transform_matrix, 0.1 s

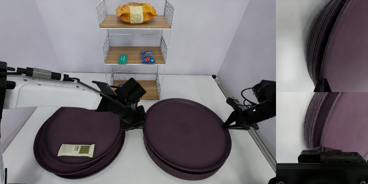R 263 -363 102, 13 51 -85, 0 86 52, 7. L 257 -14 101, 16 -49 -86, 7 -86 50, 5. Camera -84 5 589, 75 0 -66, 1 -100 1
right matrix: -0.991 -0.003 0.131 0.263 0.066 0.855 0.514 -0.363 -0.114 0.518 -0.848 0.102; gripper: 0.007
left matrix: 0.985 0.068 0.161 0.257 0.139 -0.862 -0.487 -0.014 0.106 0.502 -0.858 0.101; gripper: 0.005

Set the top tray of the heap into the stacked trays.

right matrix: -0.989 -0.020 0.146 0.262 0.059 0.854 0.516 -0.366 -0.135 0.519 -0.844 0.091; gripper: 0.000
left matrix: 0.982 0.032 0.185 0.261 0.123 -0.854 -0.505 -0.021 0.142 0.518 -0.843 0.099; gripper: 0.000
